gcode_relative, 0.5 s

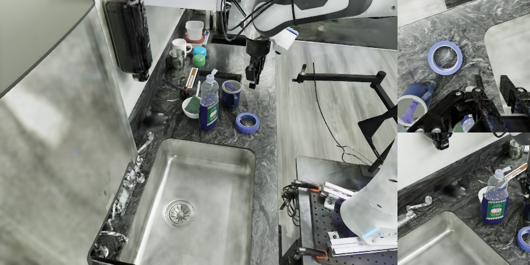R 425 -287 432, -8 9 -99, 30 95 7, 28. Camera 474 472 992, 13 -65 -74, -98 -19 0

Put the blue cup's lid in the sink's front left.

G91 G1 X22.3 Y-121.0 Z-59.0 A-3.2 B-2.2 C-16.5 S27.8
